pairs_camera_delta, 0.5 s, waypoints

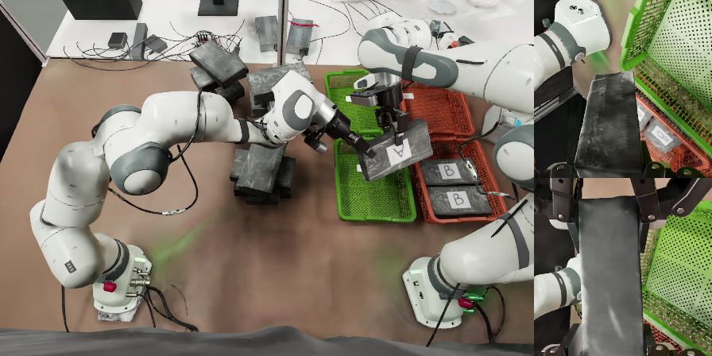R 390 -117 931, 25 90 35, -17 -31 93, 56. L 309 -79 929, 77 55 32, -15 -32 93, 49. Camera 1095, -1 -44 -90

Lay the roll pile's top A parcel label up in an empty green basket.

R: position x=+0 y=+0 z=+1 rotation rx=+0.0 ry=+0.1 rz=+0.1 grip=-47 | L: position x=+0 y=+1 z=-1 grip=+31
